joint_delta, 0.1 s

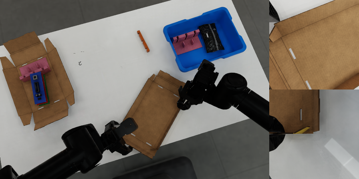R joints -15 -42 37 -95 -147 16 -82, 314 -203 37, -21 23 -95, -74 -68 0, 3. L joints -40 44 -83 -115 40 58 -2, 268 64 -4, 7 -35 -93, -96 -27 4, 93. Camera 209 37 1024, 23 -7 -97, -29 -96 0

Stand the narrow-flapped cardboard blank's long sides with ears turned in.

R500501499499500500500497 L527400576505575690608499
